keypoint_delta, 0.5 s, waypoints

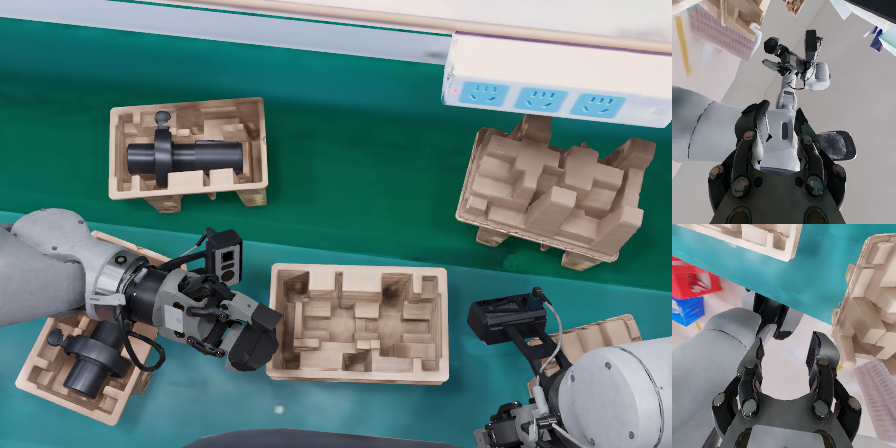R 177 763 24, -23 97 -8, 95 24 21, 62. L -70 724 120, 95 -7 -32, 12 -82 55, 32. Camera 1042, 0 95 31, 100 0 0

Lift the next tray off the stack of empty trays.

R444478532523505504474494495 L501500501501496501499503496
